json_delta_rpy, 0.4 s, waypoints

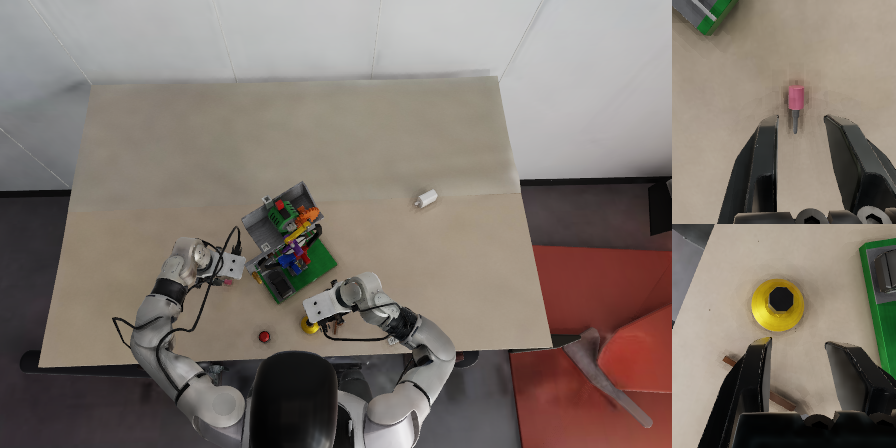R 235 -11 64, -12 45 -88, 89 45 11, 32. L 308 233 48, -2 -18 -98, -99 14 0, 26. Camera 26 -43 1092, 38 1 -92, 4 -100 1

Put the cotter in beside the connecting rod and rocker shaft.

{"right": {"position": {"x": -11.8, "y": 11.2, "z": -4.4}, "rotation": {"roll": -0.2, "pitch": 6.8, "yaw": 1.4}, "grip": 0.41}, "left": {"position": {"x": -0.2, "y": 0.1, "z": -0.2}, "rotation": {"roll": 0.0, "pitch": -0.1, "yaw": 0.1}, "grip": 0.33}}
